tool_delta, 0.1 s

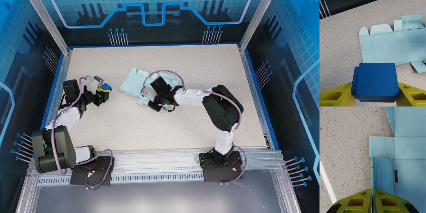R -49 900 491, -51 82 24, 41 -1 91, 2. L -278 812 523, 52 46 72, 81 -2 -58, 40. Camera 958, 0 88 47, 100 0 0

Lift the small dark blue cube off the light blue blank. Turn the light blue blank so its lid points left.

R522501529512498487498 L500509490498501502460
